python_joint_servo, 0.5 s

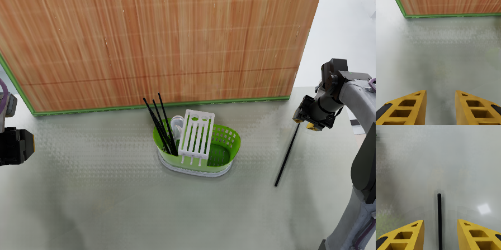R joints -10 122 93 -57 -7 21, 417 -360 40, 9 12 -99, -50 -85 -15, 29. L joints 13 78 99 -84 6 12, 275 358 310, 47 0 -88, 0 -100 0, 25. Camera 32 22 849, 44 -2 -90, -5 -100 -1
right.servo_j([-0.172, 2.133, 1.626, -0.996, -0.129, 0.371])
right.gripper.move(0.029)
left.servo_j([0.227, 1.354, 1.720, -1.462, 0.099, 0.205])
left.gripper.move(0.025)

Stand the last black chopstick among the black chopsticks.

right.servo_j([-0.161, 2.161, 1.566, -0.910, -0.129, 0.383])
right.gripper.move(0.028)
left.servo_j([0.226, 1.349, 1.721, -1.456, 0.096, 0.203])
left.gripper.move(0.026)
